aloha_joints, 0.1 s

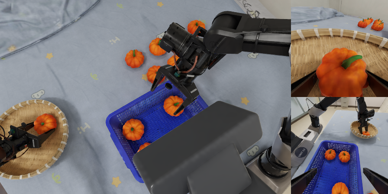R joints 29 100 -95 56 24 -69, 307 -106 238, -8 56 -83, 99 15 0, 90. L joints 9 135 -100 13 -45 49, 522 289 27, 35 -64 -68, -80 -58 13, 77. Camera 176 46 747, 31 -20 -93, -54 -84 0
[0.158, 2.357, -1.750, 0.226, -0.793, 0.860, 0.82, 0.507, 1.740, -1.649, 0.969, 0.414, -1.205, 0.95]

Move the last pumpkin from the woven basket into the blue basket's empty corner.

[0.156, 2.340, -1.753, 0.253, -0.791, 0.859, 0.40, 0.507, 1.740, -1.649, 0.969, 0.414, -1.205, 0.96]
